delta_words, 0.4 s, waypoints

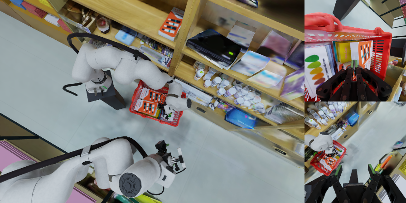R 92 743 -103, 46 88 13, 28 -1 -96, 90. L 58 1206 218, -58 81 5, -78 -57 27, 8. Camera 782, 0 97 22, 100 0 0

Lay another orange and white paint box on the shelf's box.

R open 1 L left 22 up 33 away 6 tipaway 5 tipleft 15 open 24
